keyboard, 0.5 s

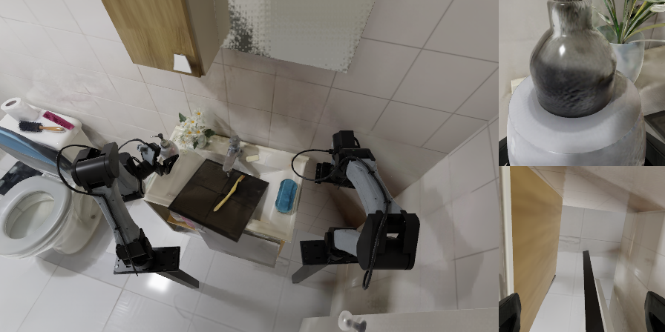R 278 863 407, 3 98 21, 99 0 -16, 84. L -324 920 560, 62 19 76, 78 0 -63, 74. Camera 965, -1 88 47, 100 1 0

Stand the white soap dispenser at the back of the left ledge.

L> f1 w1 z25
